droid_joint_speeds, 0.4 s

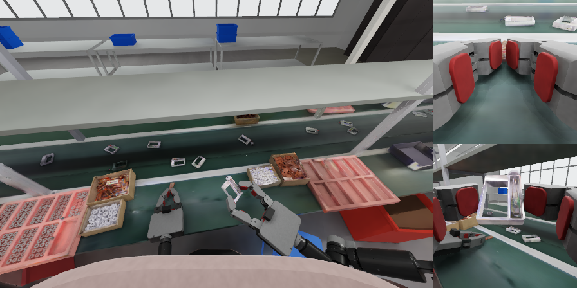R joints -95 56 -164 69 -153 -65 -12, 347 -69 257, 60 79 16, 80 -60 -2, 33. L joints -77 -107 147 -20 109 82 -146, 456 260 18, 93 21 -30, 21 -98 -4, 16. Torso joints 138. Base. Camera 80 2 813, 69 -1 -73, 0 -100 1

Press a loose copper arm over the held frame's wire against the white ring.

[0.00, 0.00, 0.00, 0.00, 0.00, 0.00, 0.00, 0.78, -0.03, -0.01, -0.01, 0.01, -0.01, -0.04, 0.00, 0.85, 0.000, -0.001, 0.000, 0.002]
